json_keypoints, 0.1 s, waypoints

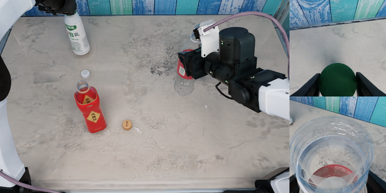R 367 -132 198, 82 39 -42, 43 -90 1, 64. L 558 242 209, 69 -9 -71, -12 -99 0, 39. Camera -114 0 700, 55 0 -83, 0 -100 0
{"right": {"points": [268.4, -178.8, 248.3, 348.5, -94.1, 197.7, 384.9, -169.7, 198.3]}, "left": {"points": [475.0, 252.6, 295.0, 554.8, 212.8, 209.4, 561.9, 271.7, 209.3]}}

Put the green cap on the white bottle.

{"right": {"points": [267.0, -184.7, 232.7, 350.1, -107.2, 179.2, 380.1, -174.3, 179.1]}, "left": {"points": [473.8, 252.6, 293.2, 555.4, 218.2, 208.7, 561.3, 266.3, 208.7]}}
